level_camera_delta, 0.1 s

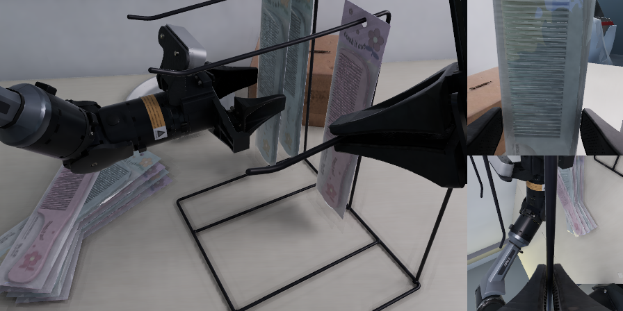R 71 167 191, -77 46 44, 27 86 -43, 4. L 25 296 425, 90 5 44, 44 1 -90, 61. Camera 450, -3 69 72, 100 4 0

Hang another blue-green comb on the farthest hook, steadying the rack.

R500500500500500500496 L509497505500501498494
